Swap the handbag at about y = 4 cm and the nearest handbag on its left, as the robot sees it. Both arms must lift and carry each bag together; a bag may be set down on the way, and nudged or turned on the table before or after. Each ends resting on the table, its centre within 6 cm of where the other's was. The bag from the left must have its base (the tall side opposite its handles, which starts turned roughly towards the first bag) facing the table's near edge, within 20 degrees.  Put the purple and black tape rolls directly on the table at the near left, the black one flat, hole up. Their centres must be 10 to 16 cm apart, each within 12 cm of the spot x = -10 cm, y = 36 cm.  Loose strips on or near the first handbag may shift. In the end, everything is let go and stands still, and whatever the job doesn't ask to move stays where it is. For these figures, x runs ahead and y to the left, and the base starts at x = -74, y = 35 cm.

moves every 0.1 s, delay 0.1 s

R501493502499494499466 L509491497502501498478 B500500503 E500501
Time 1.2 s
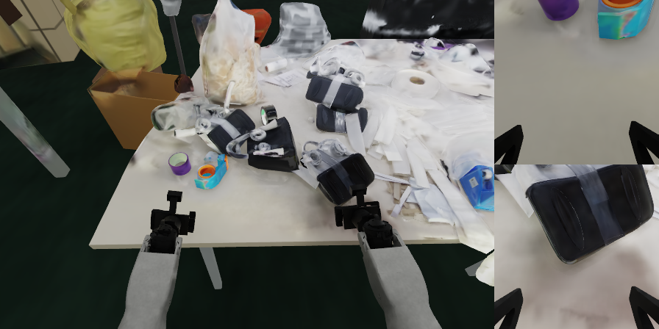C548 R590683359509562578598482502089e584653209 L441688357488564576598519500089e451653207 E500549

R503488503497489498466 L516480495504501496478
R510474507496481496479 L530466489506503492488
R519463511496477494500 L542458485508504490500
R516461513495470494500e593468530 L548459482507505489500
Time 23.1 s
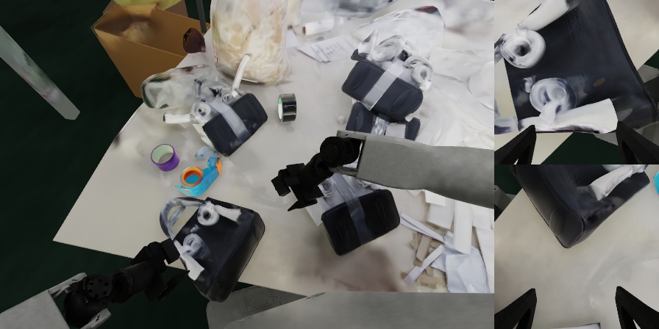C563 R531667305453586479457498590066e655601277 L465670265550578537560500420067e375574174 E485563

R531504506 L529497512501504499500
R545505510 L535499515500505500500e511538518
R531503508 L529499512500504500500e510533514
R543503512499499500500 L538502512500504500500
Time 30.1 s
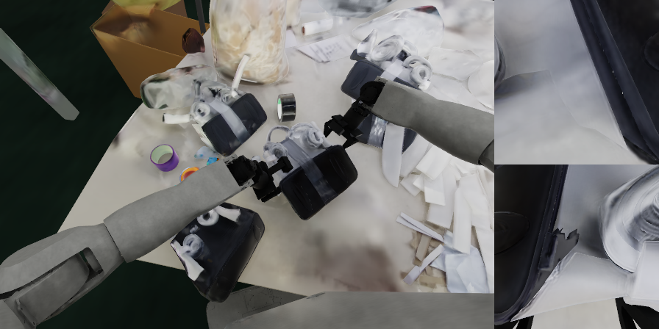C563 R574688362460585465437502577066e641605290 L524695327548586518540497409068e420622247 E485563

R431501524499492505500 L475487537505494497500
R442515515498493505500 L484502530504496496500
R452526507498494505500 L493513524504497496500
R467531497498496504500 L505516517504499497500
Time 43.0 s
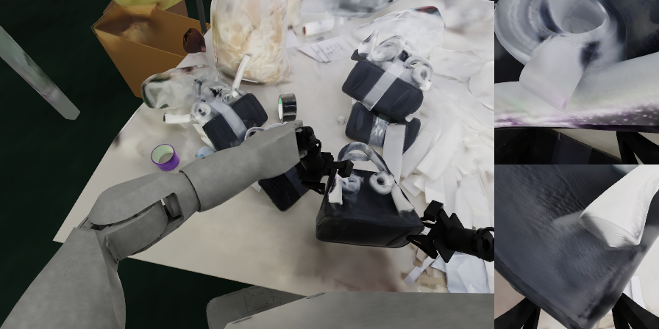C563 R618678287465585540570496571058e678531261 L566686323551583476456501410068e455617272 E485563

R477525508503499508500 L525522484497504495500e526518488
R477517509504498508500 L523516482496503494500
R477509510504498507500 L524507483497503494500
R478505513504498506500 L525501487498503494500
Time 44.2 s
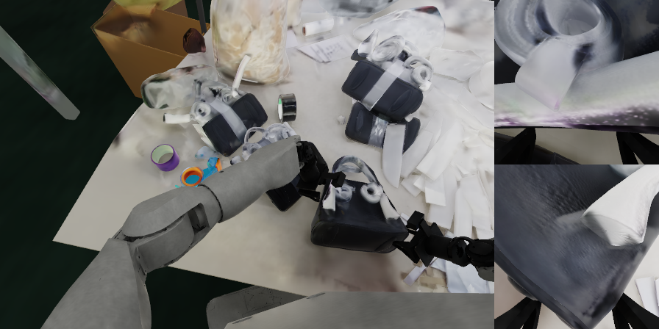C563 R619696287464584540571497571058e681551255 L567703323550583474455499411068e465624268 E485563

R477492509503498507500 L524489484498503494500
R477492508502499507500 L524489484498503494500
R485495506502498507500 L517493491498502494500
R493497504502497506500 L511496498498501494500
R501498500502497506500 L504499505498500495500
R509499497502497504500 L496502510498499496500
R514486492501498502500 L491488512
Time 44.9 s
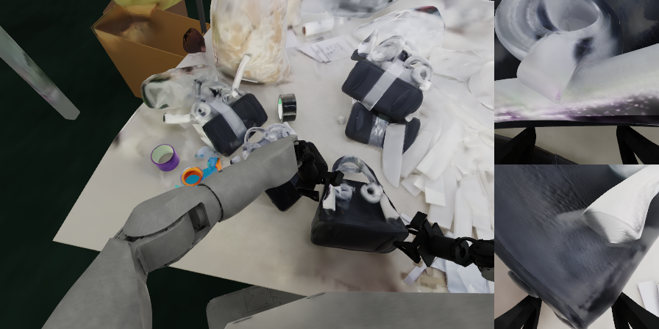C563 R619695287458581541569500573057e681549256 L567703324553580472454500411068e465624268 E485563

R515473488 L485473511
R514459490500500499500 L485458509500498500500
R511453496501501499500 L485451512501496501500
R504449502502503500500 L487442507501493502500
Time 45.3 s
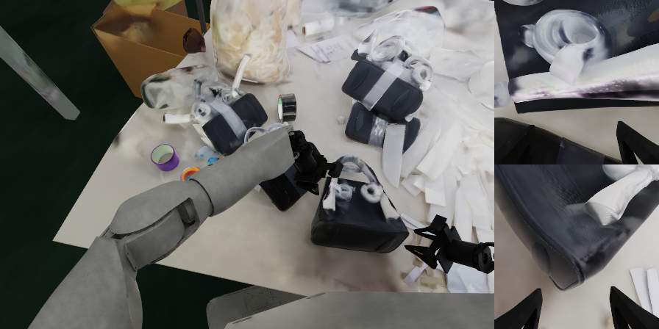C563 R623685282456580541568500573057e679538259 L564692327555579472455500411068e459621270 E485563

R501447506502505500500 L490436504500491502500
R489455521502506501500 L474442506500487502500e461493494
R479461538503507501500 L455453511500484503500e454496487
R468476553505508502533 L433480514499482504472
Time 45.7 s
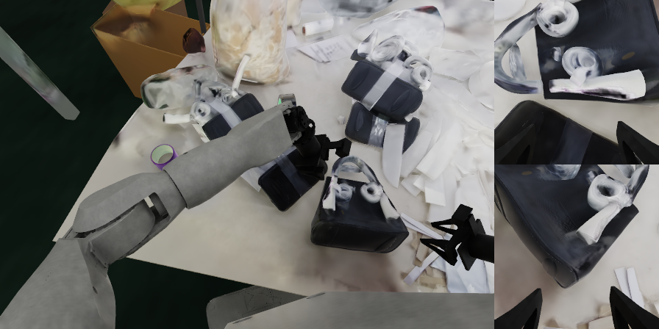C563 R622667286459579545574500568057e675521264 L559666330557580481469500405068e446616270 E485563

R464490554504508502533 L423502513498483504472
R462500554503508502521 L421511514498483504484
R461502554502508503500 L422509514499483504500
R462502554503508503500 L425505514499483503500
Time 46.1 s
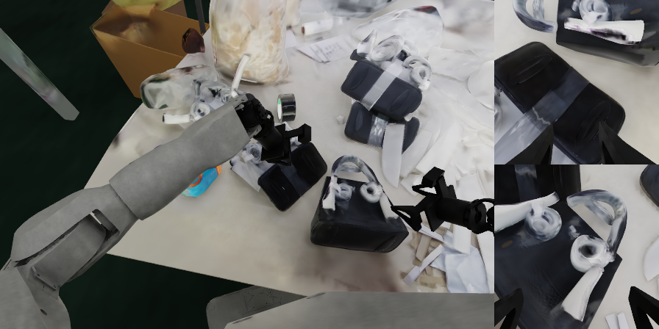C563 R608663308463577553580498560088e676526263 L531664335556583493491497400038e428615261 E485563

R465502551503507503500 L426504514499483503500
R476503532501505502500 L453505508499490502500
R478503529501505502500 L453506506499490502500
R484502523501504501500 L473503504499493501500
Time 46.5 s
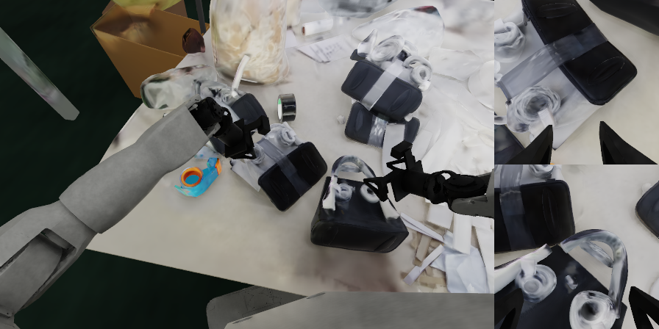C563 R596664325466574558584498553088e680544260 L507664340553584503511497401039e414614252 E485563

R480500531502505502500 L458505506499490502500
R481501525501504502500 L468504506499493501500
R479501529502505503500 L453503510499489502500e485500482
R481501527502504502500 L467503506499492502500
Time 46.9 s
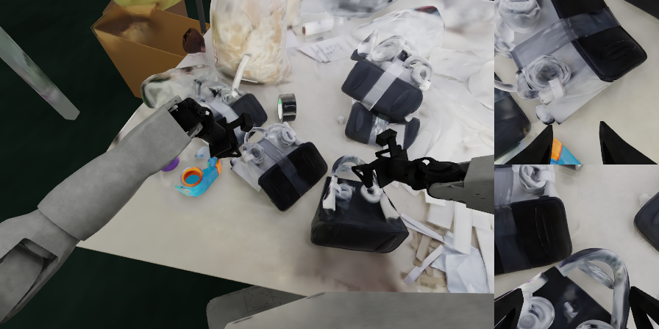C563 R589664335469573560587497549088e680558258 L495664342552585508521497402039e409613247 E485563

R479501530501505502500 L455507506499490502500
R479500528501504502500 L468508503499493502500
R477499531502504502500 L453506508499489502500
R479499529502504502500 L467504506499492501500
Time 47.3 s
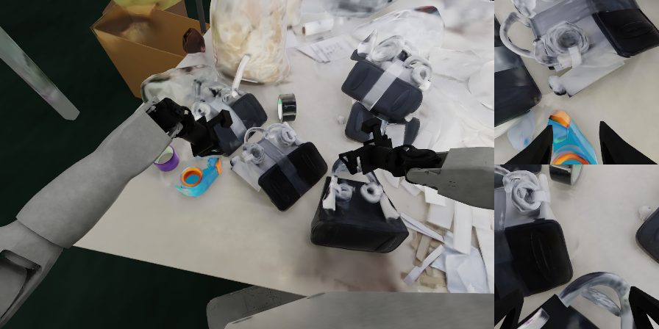C563 R583665345472572563590497544088e677575257 L482665344549586513531497405039e405612242 E485563

R477498532502505503500 L454503509499490502500
R479497530502504502500 L466504506499493502500
R477497534503504502500 L454506507499489502500
R479498530502504502500 L467504505499492501500
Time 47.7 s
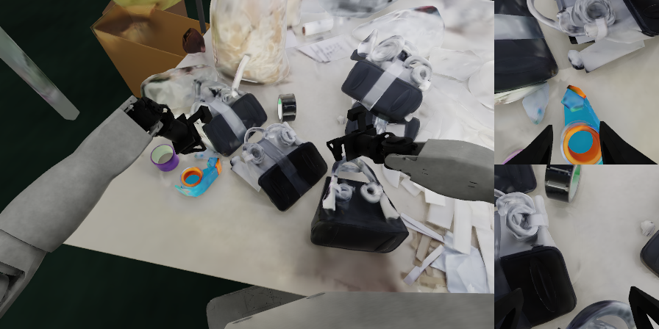C563 R575666356474571566592497539088e671592258 L468665347545587518542497409039e402611238 E485563

R477499534502505502500 L453505508499489502500
R478499527502503502500 L467505505499493502500
R475499533502504502500 L455510508499490502500
R480500527502504501500e472532510 L468507506500493501500
